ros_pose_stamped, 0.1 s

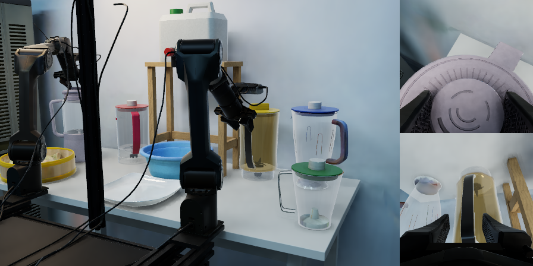R 365 -254 203, 67 -16 -72, 24 97 0, 48. L 427 500 302, 60 29 -75, 43 -90 0, 49. Camera -817 -725 421, 87 46 -18, 47 -88 -1
right_pose: {position: {x: 0.3653, y: -0.2537, z: 0.2031}, orientation: {x: 0.111, y: 0.921, z: -0.043, w: 0.370}}
right_gripper: {position: 0.0479}
left_pose: {position: {x: 0.4268, y: 0.4999, z: 0.3022}, orientation: {x: -0.912, y: -0.207, z: -0.346, w: 0.080}}
left_gripper: {position: 0.0490}

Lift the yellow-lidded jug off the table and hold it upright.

right_pose: {position: {x: 0.3653, y: -0.2537, z: 0.2030}, orientation: {x: 0.111, y: 0.922, z: -0.043, w: 0.369}}
right_gripper: {position: 0.0485}
left_pose: {position: {x: 0.4267, y: 0.4998, z: 0.3007}, orientation: {x: -0.892, y: -0.202, z: -0.393, w: 0.091}}
left_gripper: {position: 0.0070}
